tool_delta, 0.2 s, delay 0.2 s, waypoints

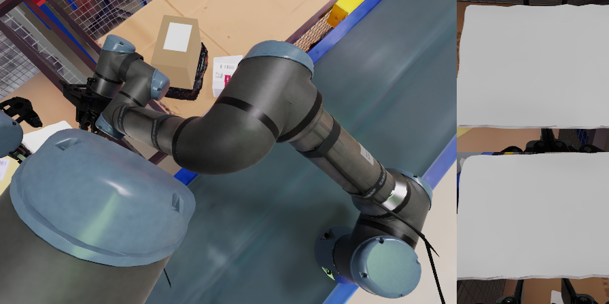R -460 695 247, -52 55 -65, -77 2 64, 40. L -539 610 155, -13 98 -16, 78 0 -63, 0. Camera 1147, -2 96 28, 100 2 0

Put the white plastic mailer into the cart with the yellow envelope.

R518522519503505496499 L485481503499500499499
